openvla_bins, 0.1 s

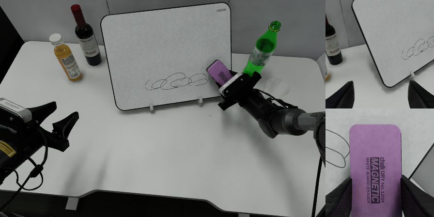R 201 -91 728, -37 -57 73, 73 -67 -16, 47. L -230 9 526, 41 -55 72, 90 37 -23, 57. Camera 685, 0 -52 -86

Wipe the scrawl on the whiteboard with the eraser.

122 128 130 128 128 128 4 128 128 128 128 128 128 145
